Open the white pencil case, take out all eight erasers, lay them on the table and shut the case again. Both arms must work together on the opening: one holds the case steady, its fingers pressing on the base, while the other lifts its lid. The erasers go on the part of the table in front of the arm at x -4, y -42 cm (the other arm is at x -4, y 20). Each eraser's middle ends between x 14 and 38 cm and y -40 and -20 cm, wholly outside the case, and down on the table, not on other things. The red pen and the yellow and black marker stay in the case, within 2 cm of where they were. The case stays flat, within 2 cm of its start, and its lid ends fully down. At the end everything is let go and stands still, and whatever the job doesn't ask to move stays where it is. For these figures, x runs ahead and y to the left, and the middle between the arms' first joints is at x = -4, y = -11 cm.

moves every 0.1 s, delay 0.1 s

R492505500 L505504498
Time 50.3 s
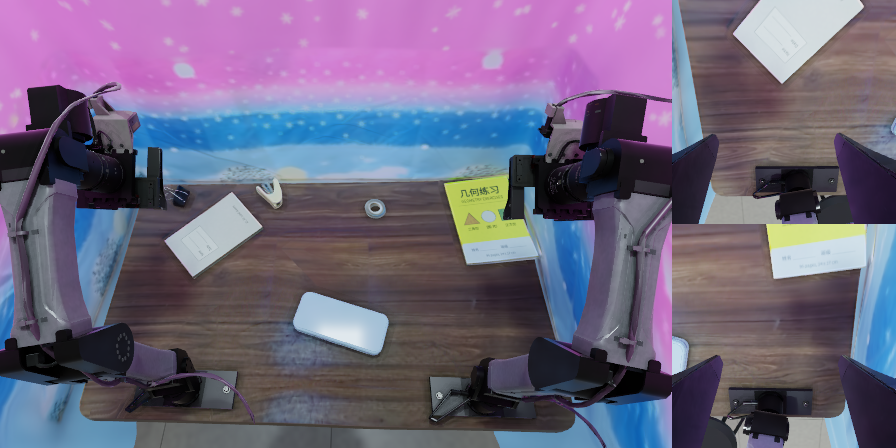C561 R588647333499588548600502497087 L413648340502587549600500497087

R485510500499499499500 L509508496499501499500
R465522499498498497487 L520515492498503499500
R450529496499498495487 L530516489500504498500
R440537488501500493480 L540521483499505498500
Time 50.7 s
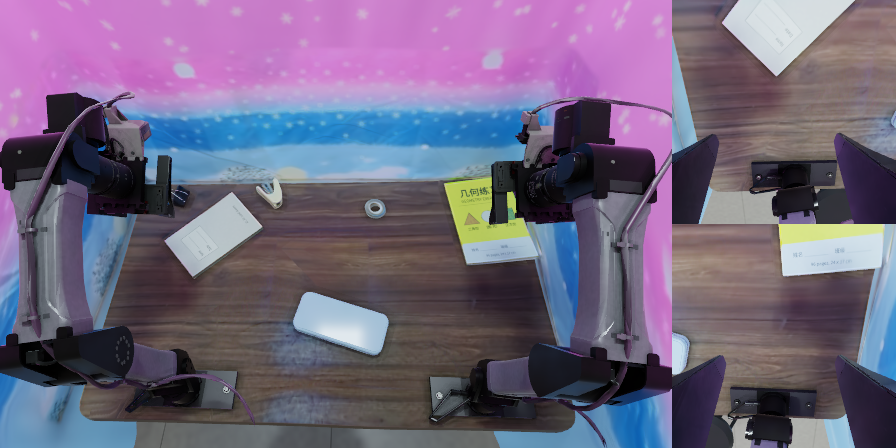C561 R580654334498590544600501503079 L417654339504590543600498494087

R440542482502502492488 L543525481498504497500
R444545474505504492481 L546529480497503497500
R449546471509505493488 L547532480497503496500
R456546465513505495480 L548534480496502496500
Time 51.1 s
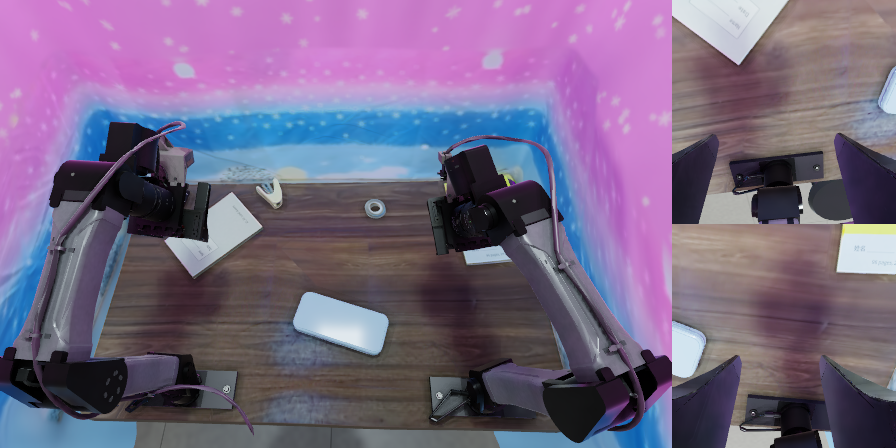C561 R556671328500590543599493514055 L431665332510592537599495485087

R460545462516504496487 L548534479496502496500
R472538466517505499485 L548534480496501496500
R481530473517505501492 L548534480496501496500
R491519483516506503491 L548533480496501495500
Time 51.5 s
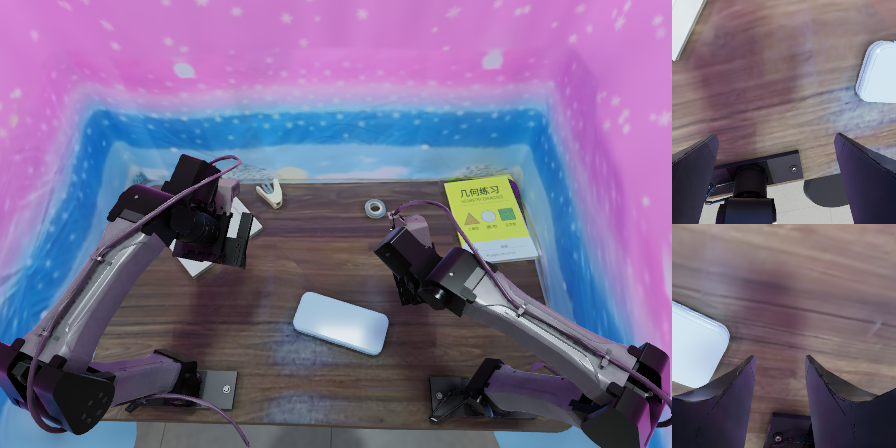C561 R541689313502585552597485520034 L448679324515595529597492477087

R493511489514505504500 L548534479495501495500
R493515485515503506489 L549535479494502495500
R490522478517500508491 L550538479493502496500
R494521480515499508491 L547539479492502496500
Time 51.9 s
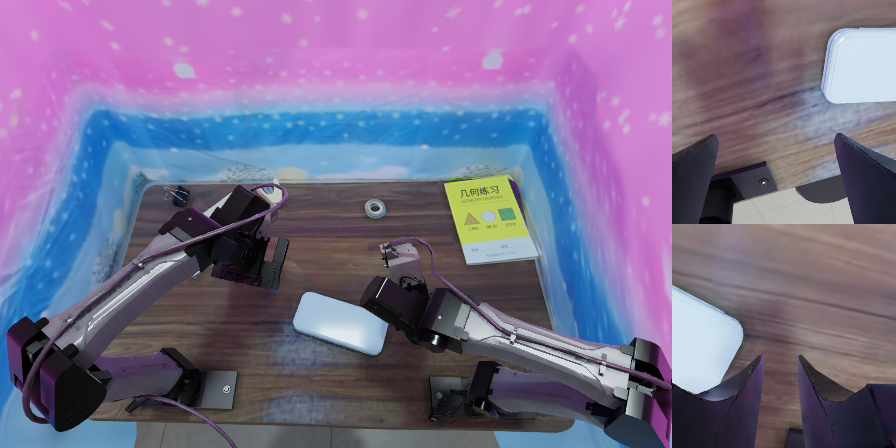C561 R537698305499578562597485521023 L464691317520595523595487471087

R497513488513501508500 L544539479492502496500
R497516486515499512489 L537537482493501496500
R496524478518495516491 L532535483494501497500
R500523479516495515489 L521528488496499498500
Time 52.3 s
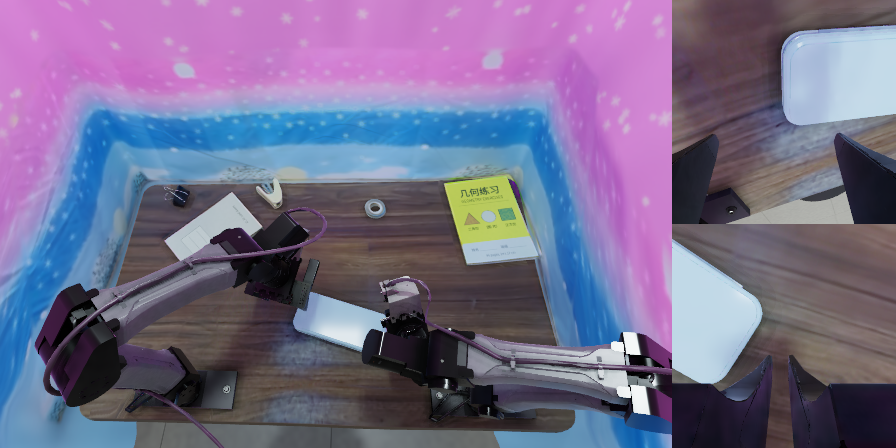C561 R535707297487570570595489528009 L476705312523596516593483468087

R501515488514498515495 L513522492497499498500
R498501498511502513500 L507511495
R497495503508504510500 L505505496
R496491506505504508500 L506500497
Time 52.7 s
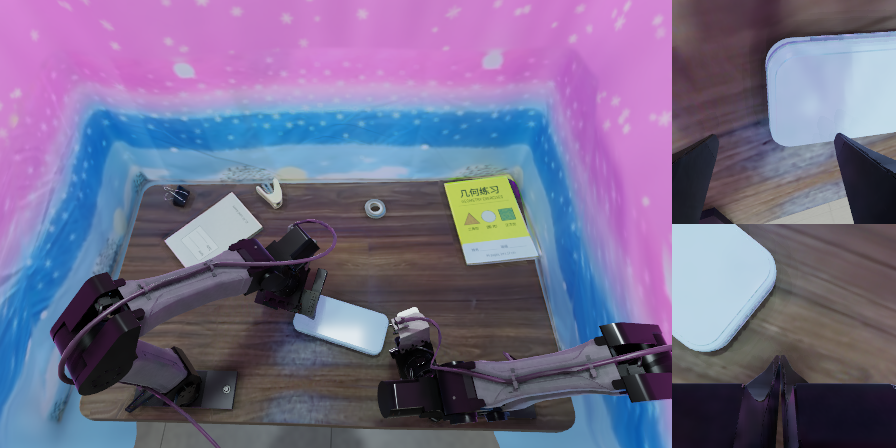C561 R536715291476561576594494534000 L479712310523596514593483469087

R497493505504503505500 L506500497
R498494504504502504500 L506500497
R498495504503502503500 L506500497
R498496503503501503500 L505500498
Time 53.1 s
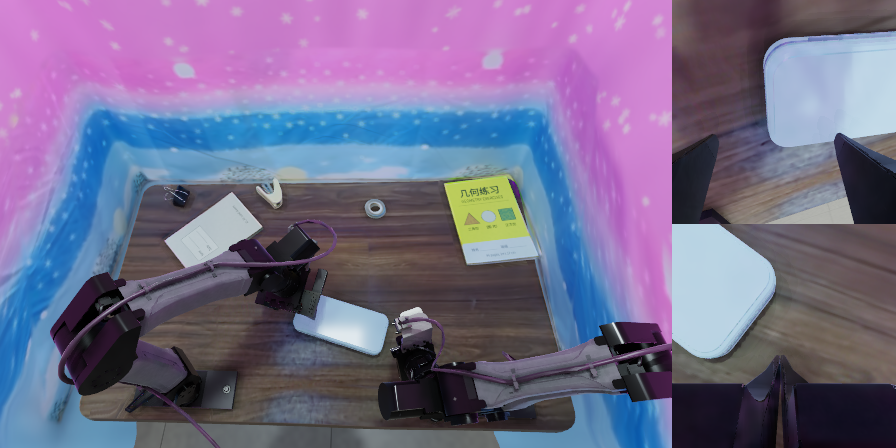C561 R536714292476558578595497532000 L480712310523596514593482469087

R498497502 L503500499
hold
hold
hold
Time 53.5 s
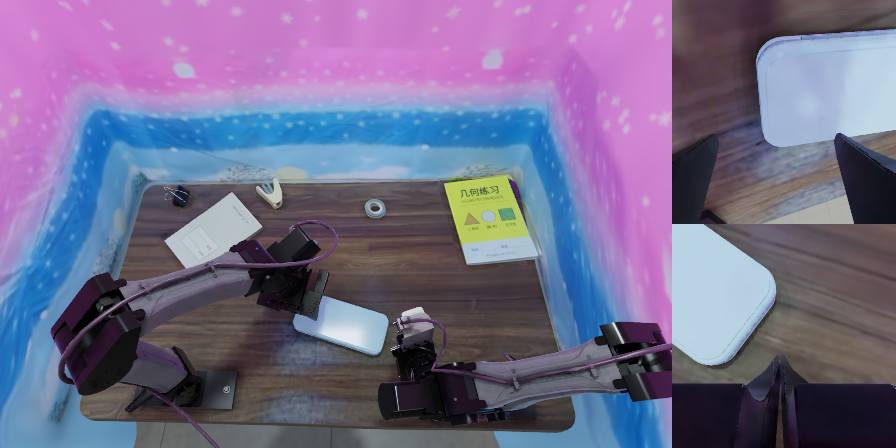C561 R535713292476556579595498531000 L481712309524596513593481469087

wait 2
R497505498 L503502498
R493509498 L506505496
R491513498 L509507494
R491516499 L509508493
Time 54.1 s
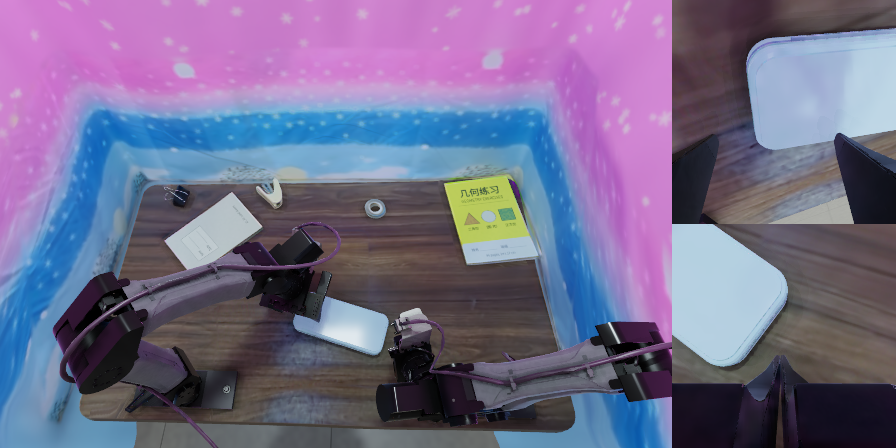C561 R533714292474555579595501531000 L483713308525596513593480468087

R492513500 L509506495
R492509502 L509505496
R493506503 L508503498
R494505504500500496500 L509501500
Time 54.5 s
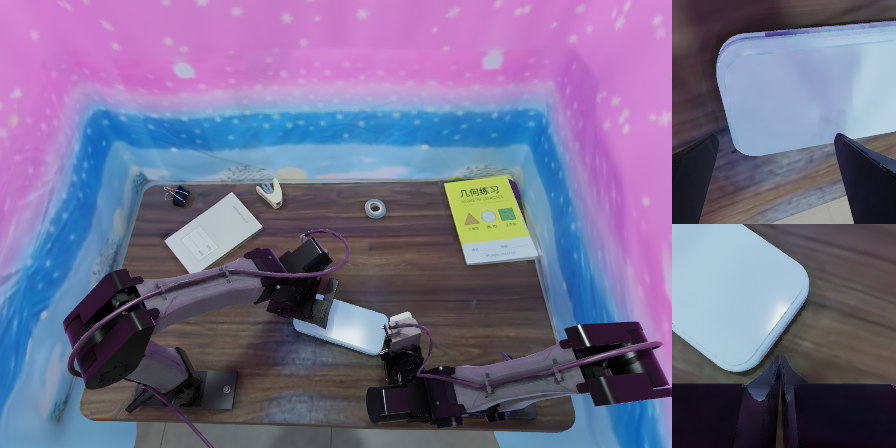C561 R529718292473555579595501531000 L486715305525596511592479468087

R497503504500500496500 L506499503502498500500
R498501502499500497500 L505497506503498500500
R499501501498500497500 L503496507503498500500
L503496507503498500500
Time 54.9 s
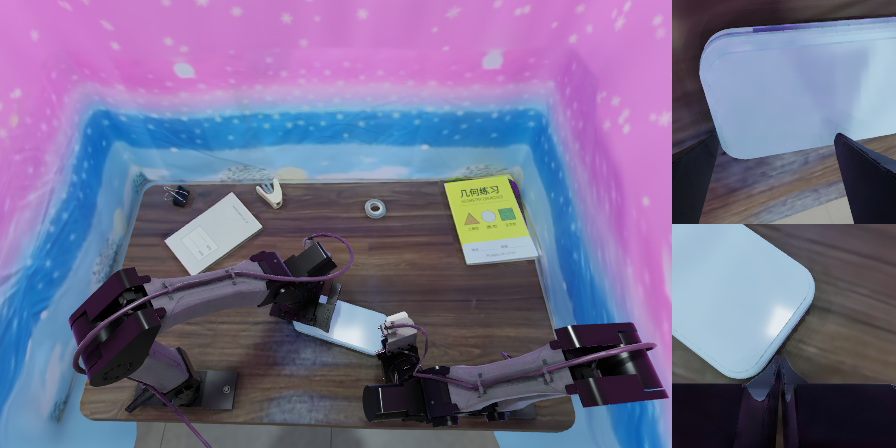C561 R528719292474554580595499531000 L487716304525596510593480469087

L503496507503499500500
R498501500 L503495507503499500500
R498501499 L503495507503499500500
R497501499 L504495506
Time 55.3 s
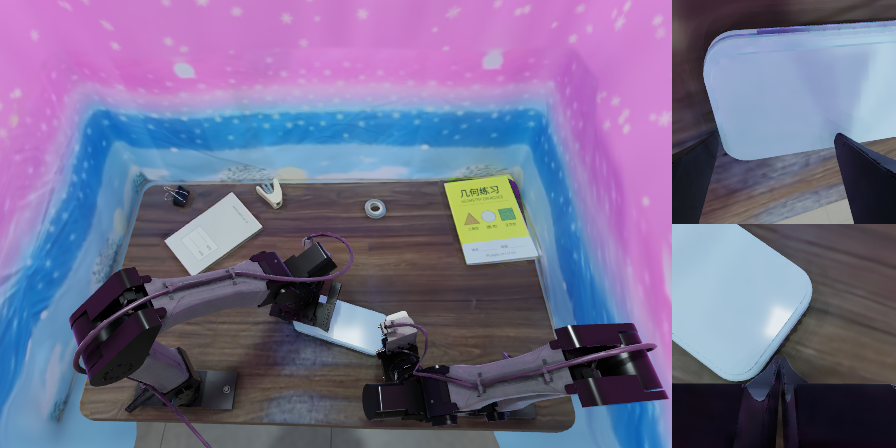C561 R528719293475555580595498531000 L487716304524596511593481469087

R497501498 L503496504
R498501497 L501498501
R498500497
R498500497
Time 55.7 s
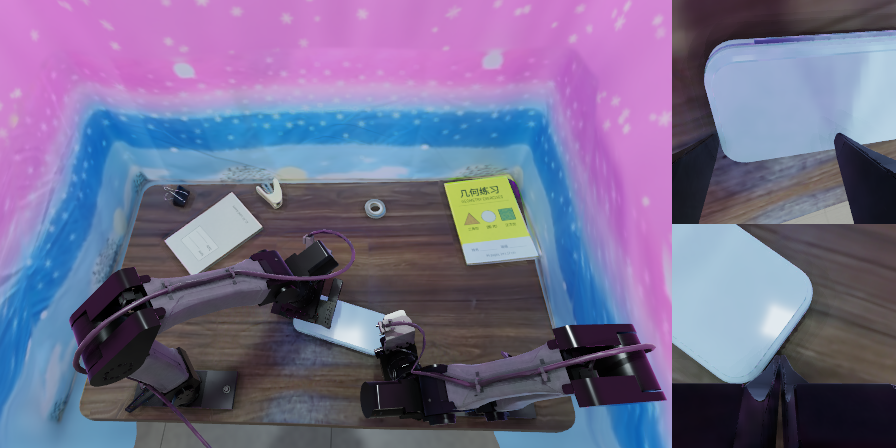C561 R528719293476555580595497531000 L488715306524596513593481469087

R498500498
R499500498
hold
hold
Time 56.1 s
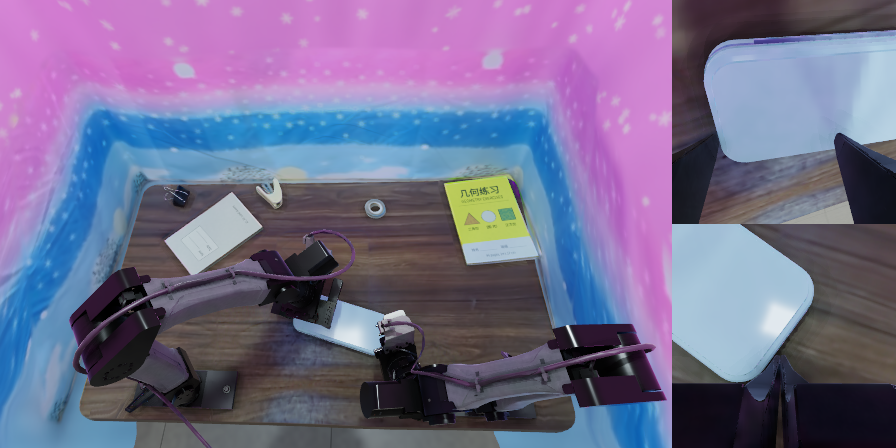C561 R528719293476556579595497531000 L488715306524596513593481469087

hold
hold
L500499500500500500486
L500499500500500499486
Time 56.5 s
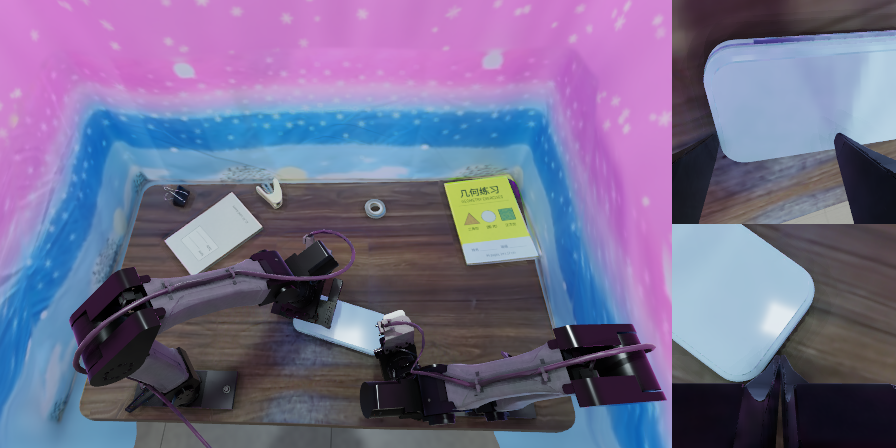C561 R528719293476556579595497531000 L488715306524596513593481469084

L501499500500500499492
L503499499
L503499499
L503499499
L502499499
L502499499
L502499499
L502499499
L502499499
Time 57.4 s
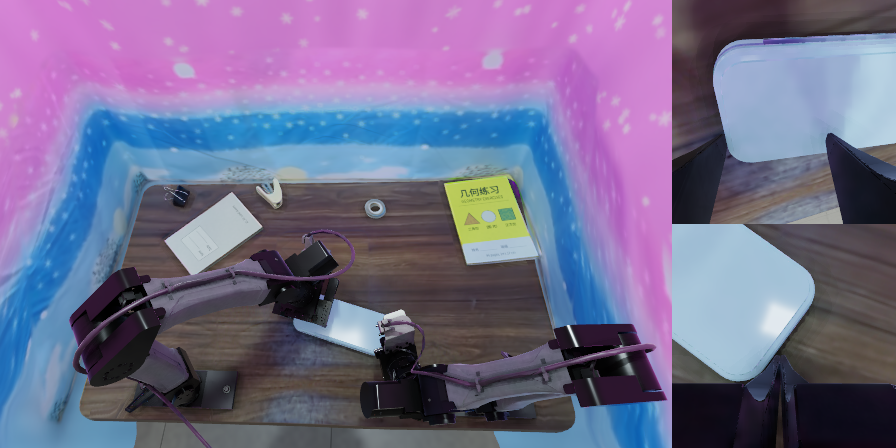C561 R528719293476556579595497531000 L487715306522596514594483470074

L502499498
L502499498
L502499499
L501499499
L501499498
L501498498
L501497499
L501495499
L501493499
L502490500
L502488501
L502486502
L503484504
L503482507
L504481508
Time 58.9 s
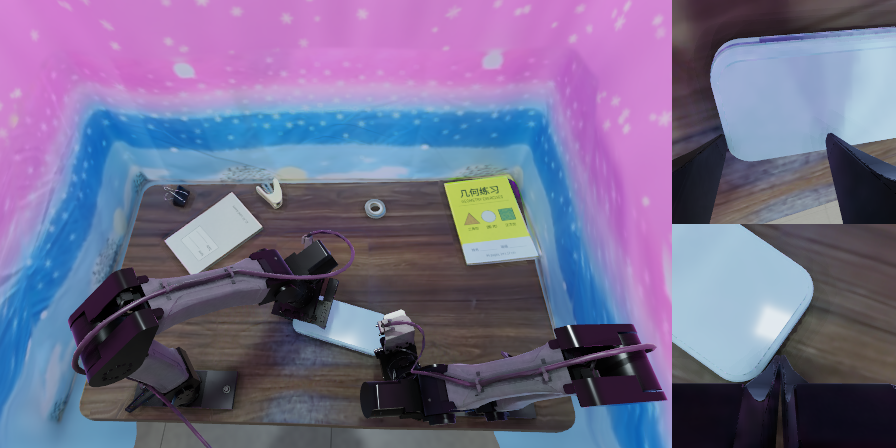C561 R528719293476556579595497531000 L487714305522597512594482470074

L504481509
L504481509
L504481509
L503482509
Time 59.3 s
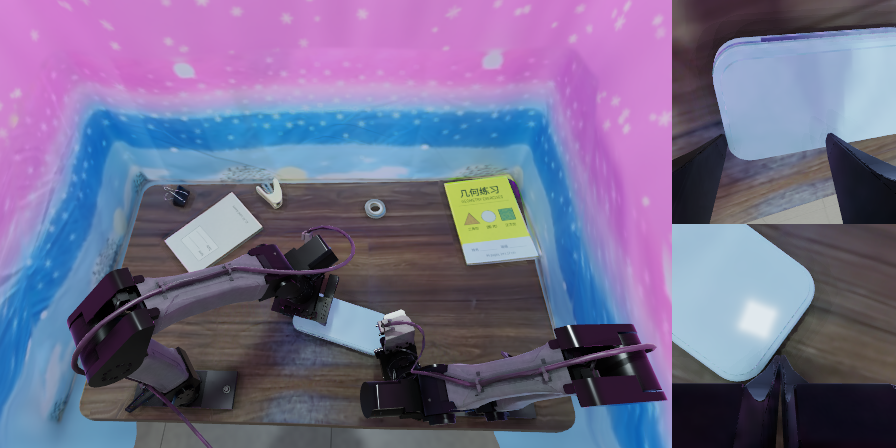C561 R528719293476557579595497531000 L487712306522597512594482470074

L503485508
L503487507
R502499500 L501489505
R503499499 L500489505
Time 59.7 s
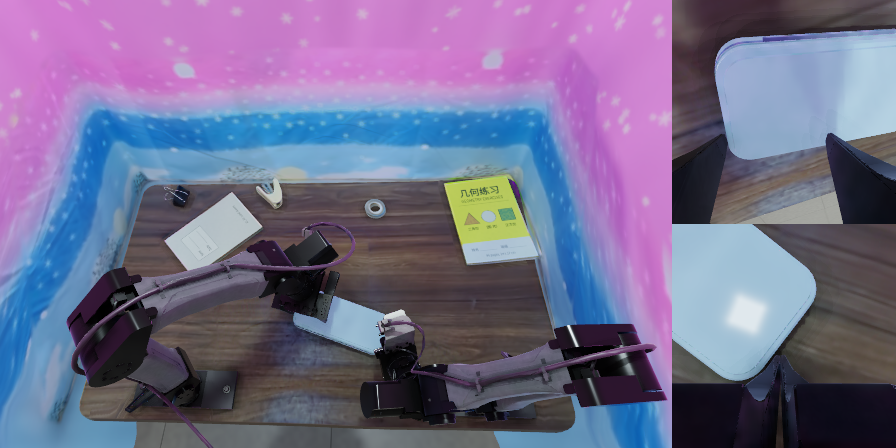C561 R528719293476557579595497531000 L487710307523597513594482470074

R505498499 L499490506
R507497500 L497490506
R506497501 L497491506
R506497502504500499500 L495493507503500502500
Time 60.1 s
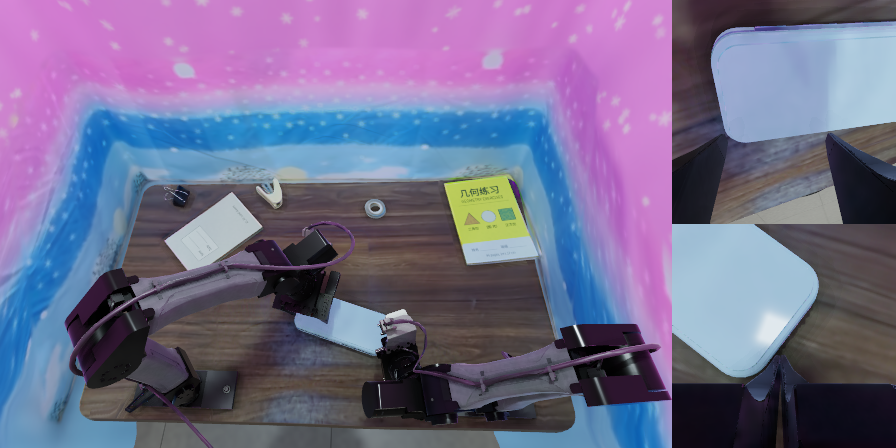C561 R528719291475559577595500531000 L489709306526596511593478469074

R506498503505500498500 L493497508503499503500
R506498504505500498500 L491498509503499504500
R506498505505500498500 L491499509504499505500
R507498506505500497500 L491499510504499505500
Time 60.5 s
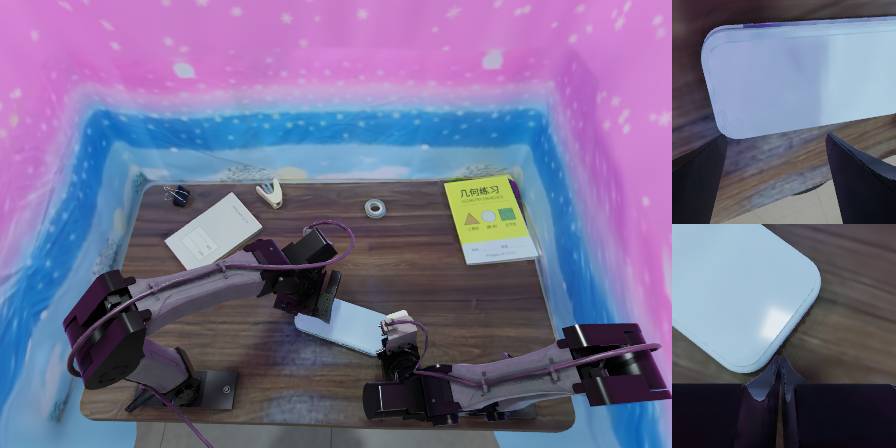C561 R528719291474559576595501531000 L489708306528595510592476469074

R507498505505500497500 L491499508503499504500
R506498505505500498500 L492500506503499504500
R504499504504500499500 L494501504502500503500
R504500503 L497500502
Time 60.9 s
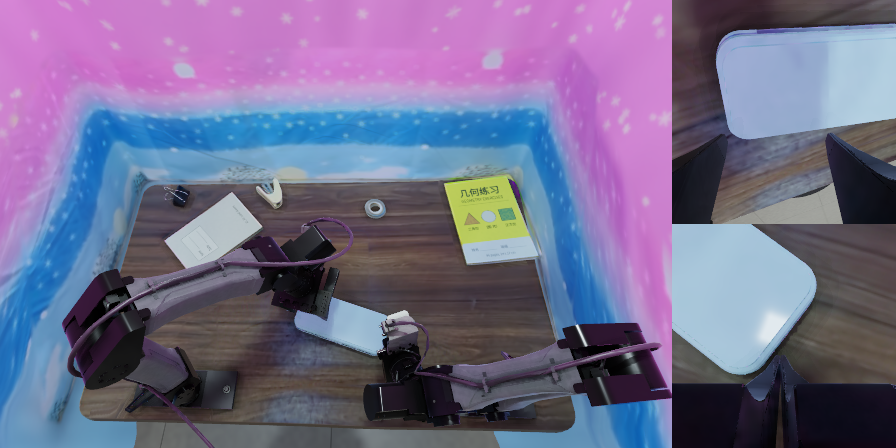C561 R529718292475557578595500531000 L488707308526596512593479469074

R503500502
hold
hold
hold
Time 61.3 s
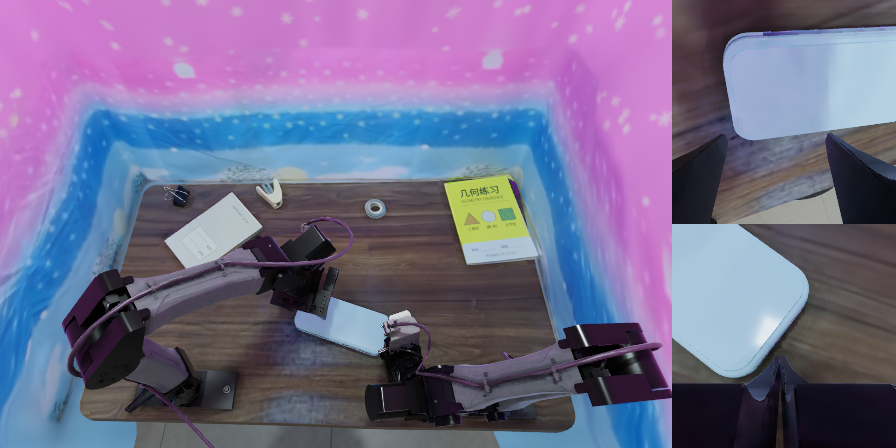C561 R530718292475556579595499531000 L487707308525596513593481469074

hold
R499501500 L501506497500500500510
R497502500499501500500 L501511495500501500510
R496502500499502500500 L503515494500501500509
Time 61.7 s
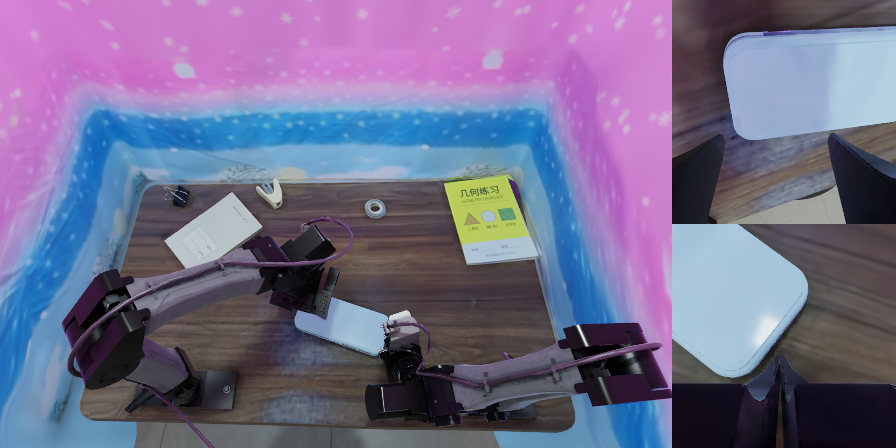C561 R530718292475556579595498531000 L487707309525596513593480469081

R495502500 L502519492
R493500500 L498519489497501503500
R492499499499502502500 L496518488497501504500
R492499498498502502500 L496517489497501504500
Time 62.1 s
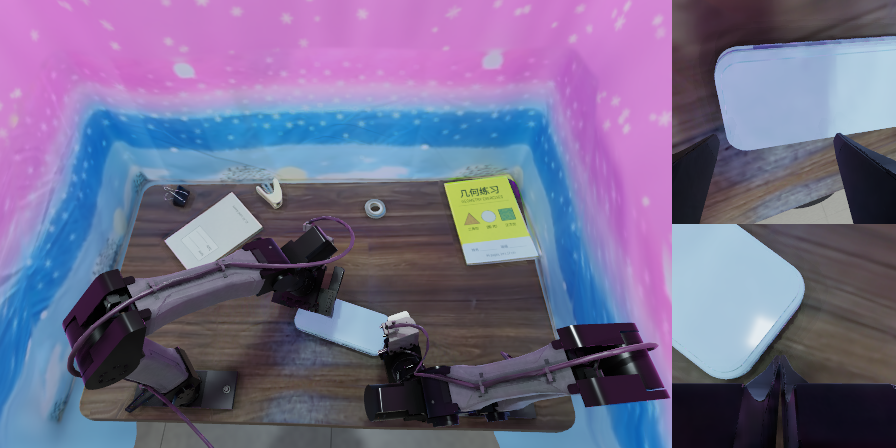C561 R530719293477555580595495530000 L489708310528595516592478468086

R492499498497502503500 L496517489496501504500
R492499497497501503500 L495517489496500504500
R492499497497501503500 L495517489496500504500
R492499497497501503500 L496514491497500503500
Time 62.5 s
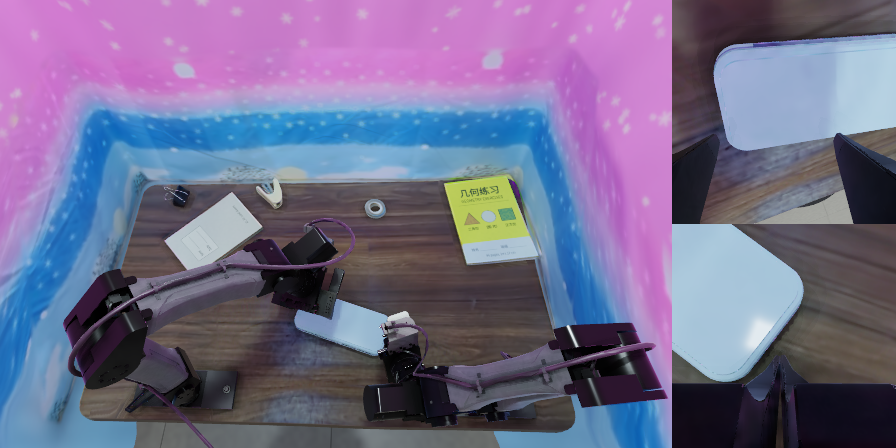C561 R530719293478555581595494530000 L489709309527595515592479467086

R493499497497501503500 L498508495
R495499498498501502500 L500504498
R497499499 L501502499
hold
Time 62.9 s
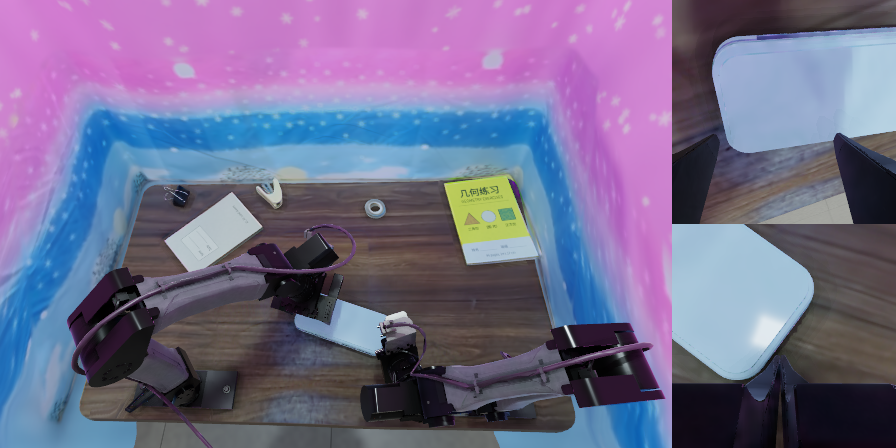C561 R529719292477556580596497529000 L488712307525596513592481467086

hold
hold
hold
L500500500500500500485
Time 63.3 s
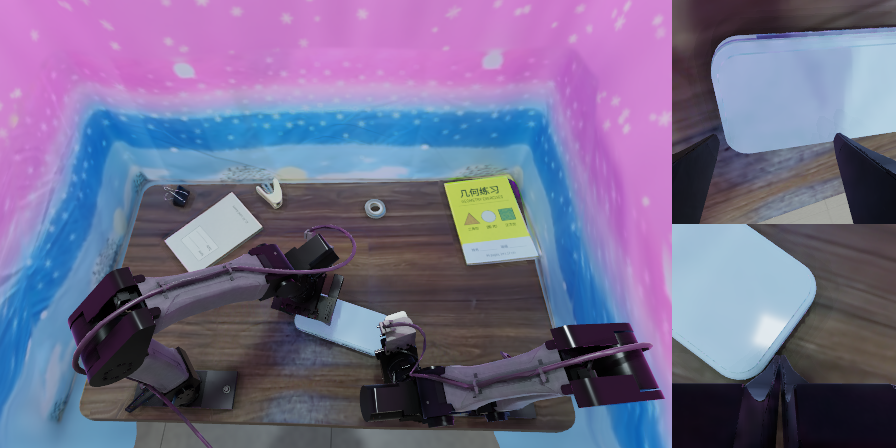C561 R528719292477556579596498529000 L488712307525596513593481468086

L500500500500500500485
L500500500500500500491
hold
hold
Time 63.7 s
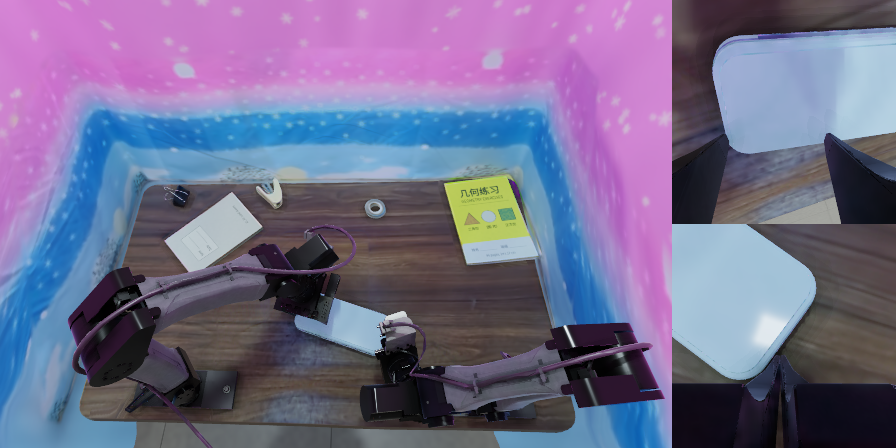C561 R528719292477556579596498529000 L488712307524596513593481468072

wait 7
L500499500500500500515
L500499500500500500515
L500499500500500500509
hold
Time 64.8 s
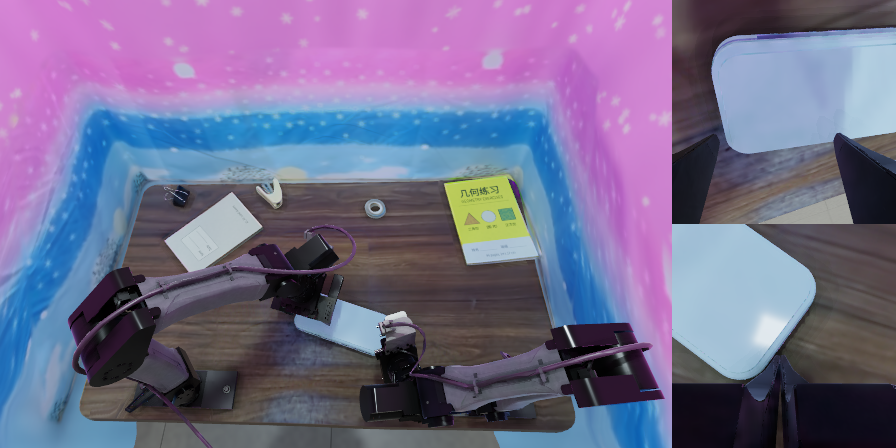C561 R528719292477556579596498529000 L488712307524596513593481468086

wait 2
L500501500
L500503500
L500506500
L500508500
L498508498
L498505498
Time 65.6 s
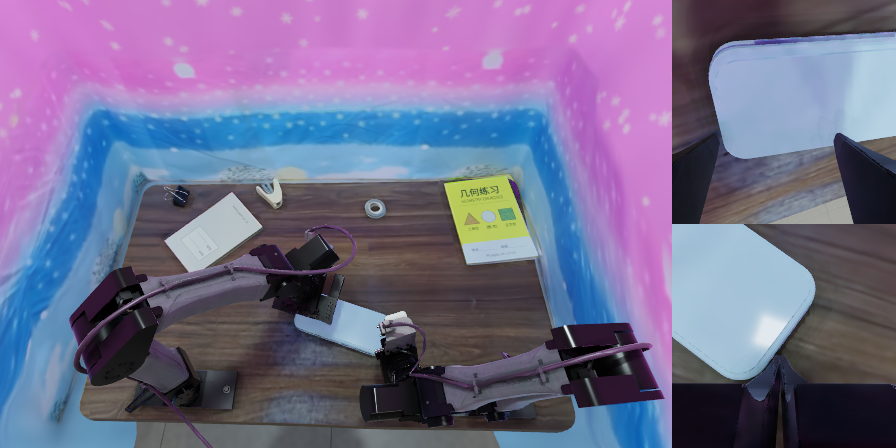C561 R528718292477556580596498529000 L489713307525596513593480468087

L498503498
L499503499
L499503499
L499503499
L498502499
hold
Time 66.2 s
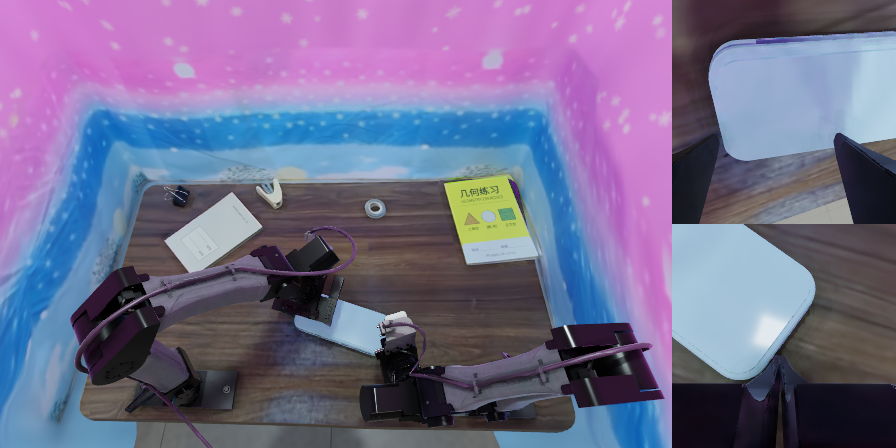C561 R528718292477556580596498529000 L488714307525596513593481468087

hold
hold
hold
L500500500500500500488
L500500500500500499488
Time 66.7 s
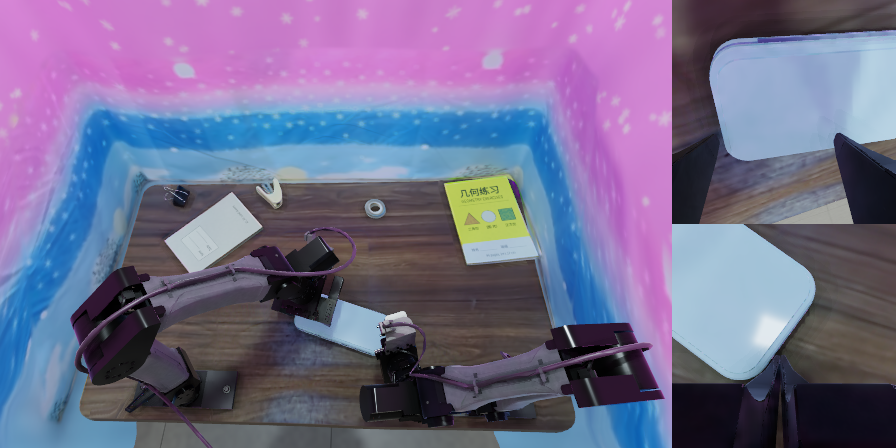C561 R528718292477556580596498529000 L488714307524596513593481468084

L500500500500500500493
hold
L501498501
L501498501
L501498501
L501498501
L501499501
hold
L501499501
L501499501
L501499501
L501499501
L501499501
hold
hold
hold
L501499501
hold
hold
L501499501
hold
hold
L501498501
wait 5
L501498501
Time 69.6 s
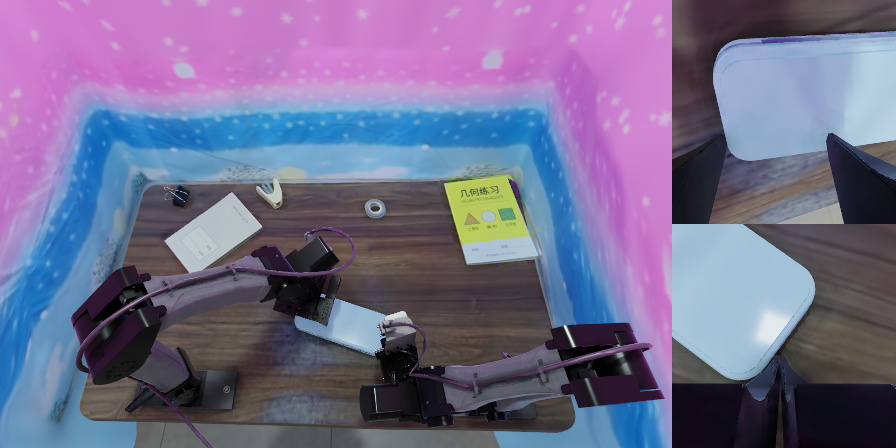C561 R528718292477556580596498529000 L488714307523596513593482468075

L501496501
L502495501
L502494501
L502493501
L502493501
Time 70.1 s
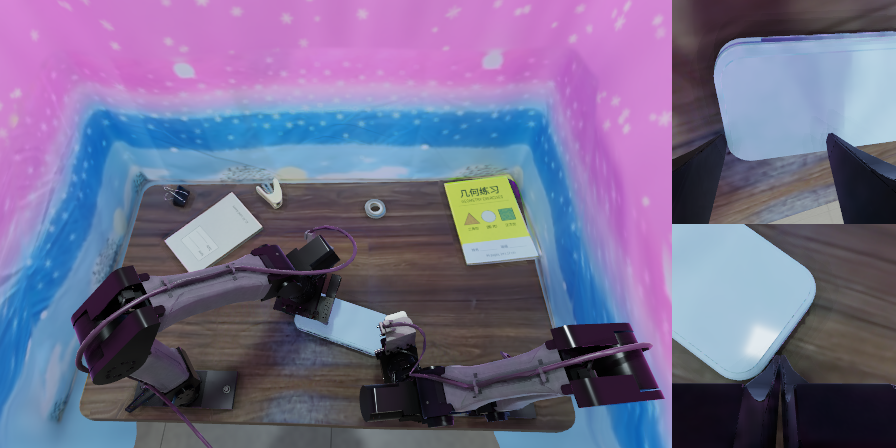C561 R528718292477556580596498529000 L488713307523596513593482468075

L502492501
L502491501
L502491502
L503490502
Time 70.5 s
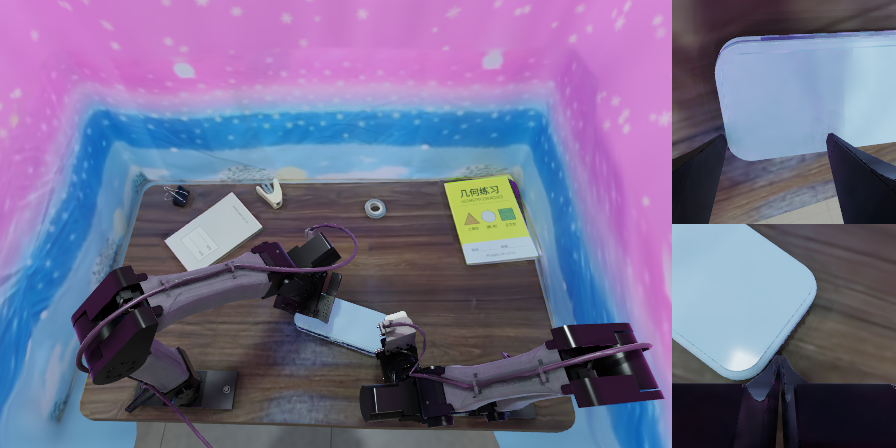C561 R528718292477556580596497529000 L488711307522597513593483468075

L503490503
L504490503
L504490503
L503490503
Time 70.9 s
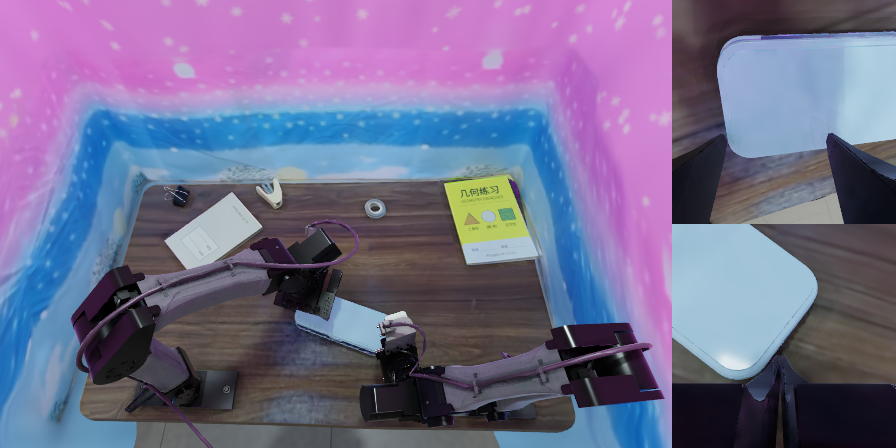C561 R528718292477556580596497529000 L489709309523596514593483468075

L501494501
L496500499
L494502499
L494502499
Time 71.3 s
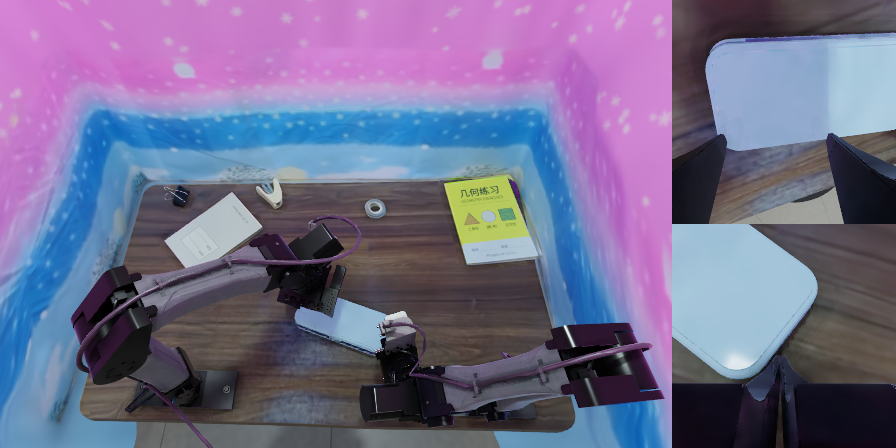C561 R528718292477556580596498529000 L491706309526596514592480468075

L494502499
L494502499
L495502500
L496502500
L496502499
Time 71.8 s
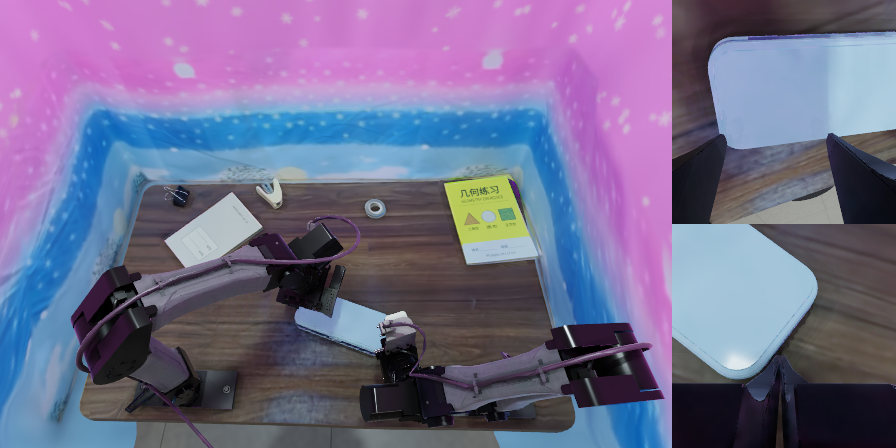C561 R528718292477556580596498529000 L490706309525596513593480468075

L497502499
L497502499
L497502499
L498502498
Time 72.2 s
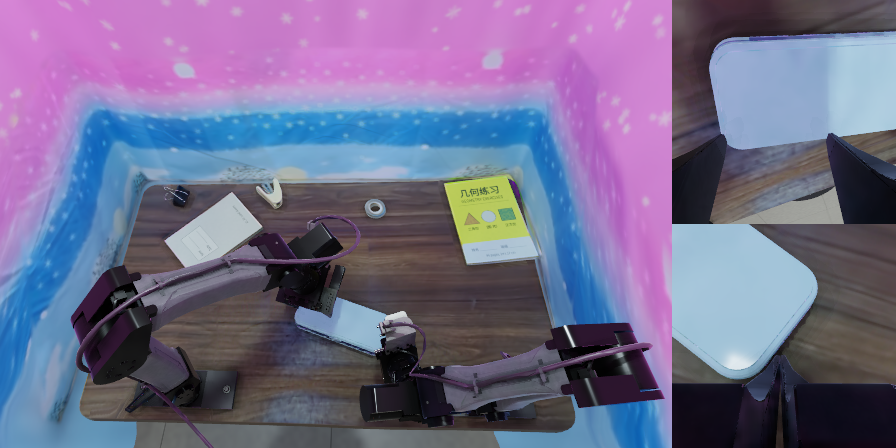C561 R528718292477556580596498529000 L490706309525596513593481467075

L498502498
L498502498
L498502498
L499501498
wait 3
L499493500501501499500
L497488500501502500500
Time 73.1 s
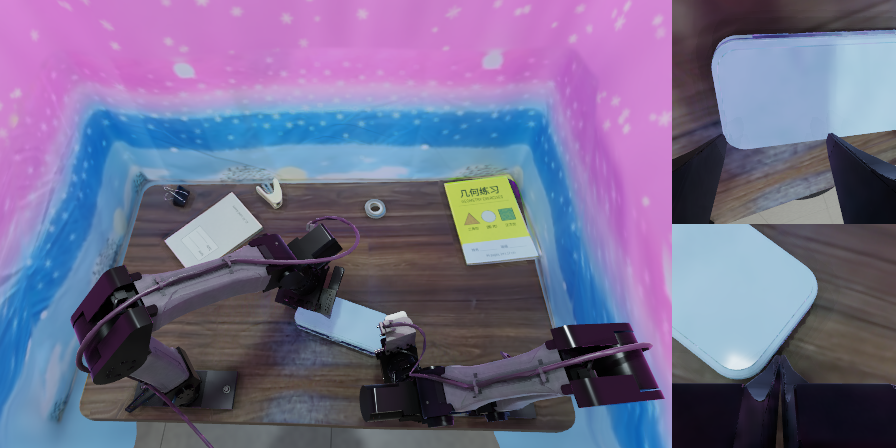C561 R528718292477556580596498529000 L489707309524596513593481468075

L498488499507510501500
L501490500512517502500
L502492498520528505500
L502495495525536508500
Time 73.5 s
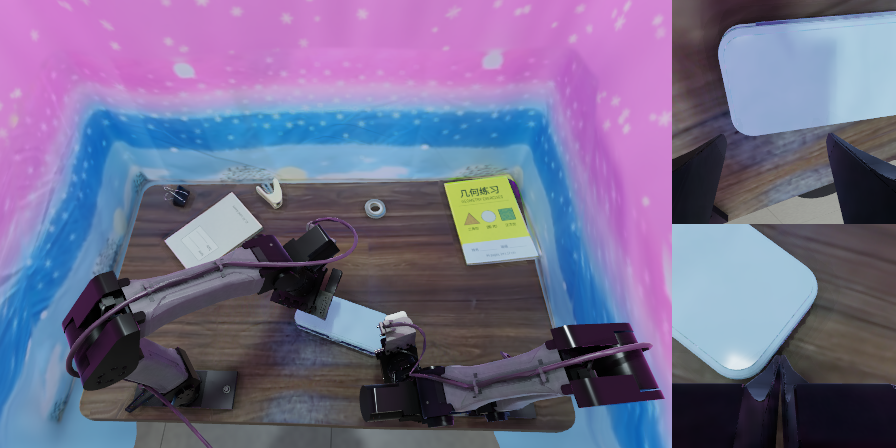C561 R528718292477556580596498529000 L488704307524596515589484458075

L500497494529541510493
L497498496531542512493
L496497498532543512494
L497496499533543513500
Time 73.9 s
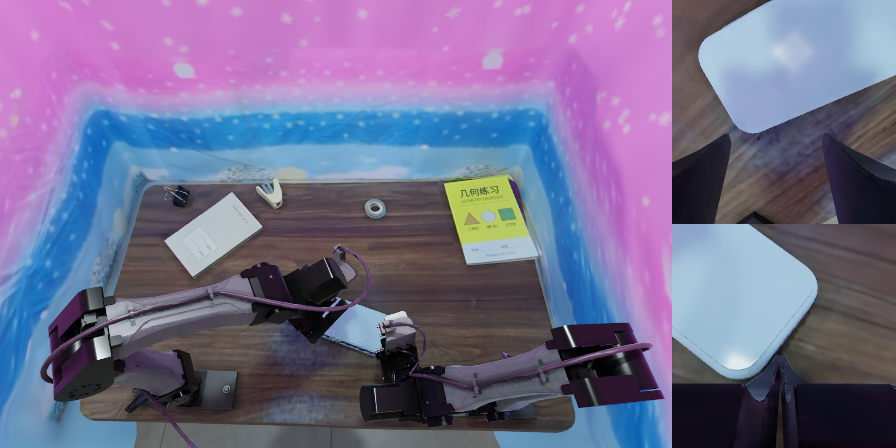C561 R528718292477556580596498529000 L488704303528592529564505423068

L497495499533543513500
L497494499533543513500
L497493499533542513495
L498493498533542513495
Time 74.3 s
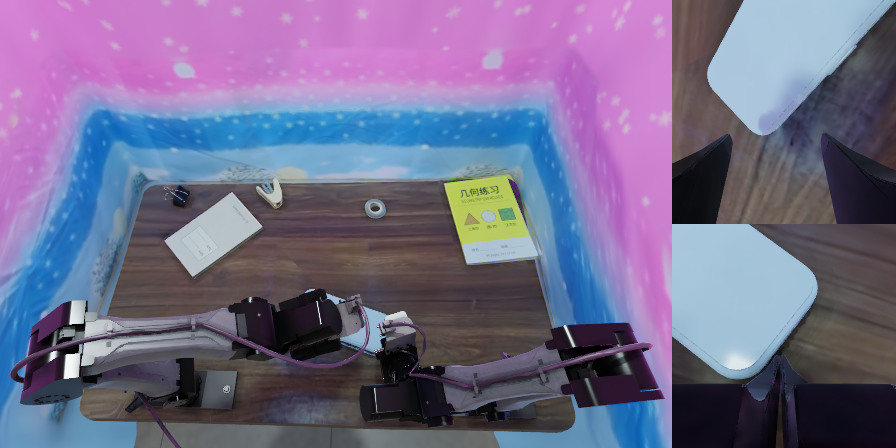C561 R528718292477556580596498529000 L486704300537583541522535409066

L499494498531539512500
L499495498529535512500
L501507503522525509500
L503518506516517507500
